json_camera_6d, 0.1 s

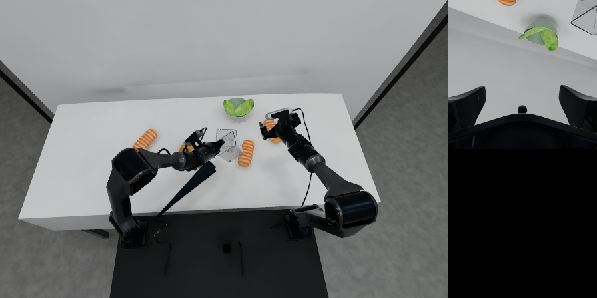R 193 -112 947, -22 -51 83, -92 40 0, 99. L -33 -7 1058, 33 -21 92, -73 57 39, 2. Camera 1071, 1 -48 -87
{"right": {"position": [0.193, -0.112, 0.947], "rotation": [0.336, 0.758, 0.559, -0.915, 0.403, 0.004], "gripper": 0.099}, "left": {"position": [-0.033, -0.007, 1.058], "rotation": [0.601, 0.798, -0.037, -0.728, 0.566, 0.387], "gripper": 0.002}}

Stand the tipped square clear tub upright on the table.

{"right": {"position": [0.193, -0.109, 0.949], "rotation": [0.349, 0.757, 0.552, -0.910, 0.414, 0.007], "gripper": 0.100}, "left": {"position": [-0.068, 0.018, 1.073], "rotation": [0.334, 0.896, 0.291, -0.933, 0.270, 0.239], "gripper": 0.000}}
